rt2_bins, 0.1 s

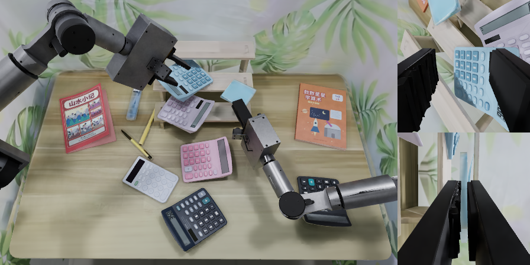R 533 -42 135, 94 34 -1, 1 1 100, 5. L 573 120 230, 23 -60 -77, -49 61 -62, 42. Camera 118 81 779, 46 -2 -89, -2 -100 1

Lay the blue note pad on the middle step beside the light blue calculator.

0 126 129 127 128 128 128 255 128 128 128 128 128 128 108
